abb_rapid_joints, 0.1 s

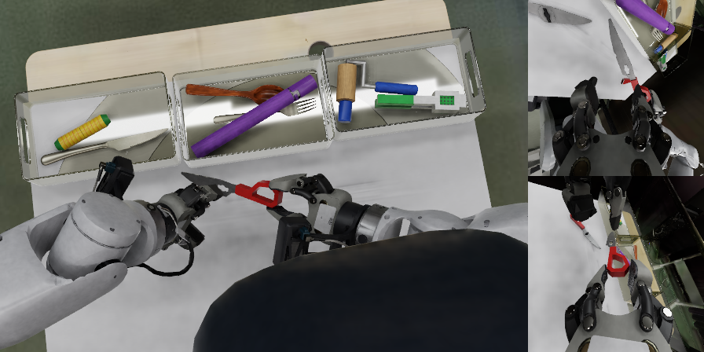R joints -22 -41 -31 -115 -66 28 5, 302 -1 188, 49 76 -42, 84 -28 46, 37. L joints 30 -31 1 -120 -78 37 14, 300 106 180, 19 -46 -87, 62 -63 47, 57. Camera 187 34 1117, 16 -2 -99, -15 -99 0
T_ROB_R: MoveAbsJ [-21.7,-41.1,-31.1,-115.5,-65.7,27.9,4.9], vmax, fine, tool0;
T_ROB_R: g_MoveTo 37.0;
T_ROB_L: MoveAbsJ [30.1,-31.1,0.8,-120.0,-77.6,37.4,14.1], vmax, fine, tool0;
T_ROB_L: g_MoveTo 57.4;

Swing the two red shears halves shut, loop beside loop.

T_ROB_R: g_MoveTo 0.0;
T_ROB_L: MoveAbsJ [27.3,-30.3,4.3,-118.8,-67.1,39.7,6.8], vmax, fine, tool0;
T_ROB_L: g_MoveTo 57.8;
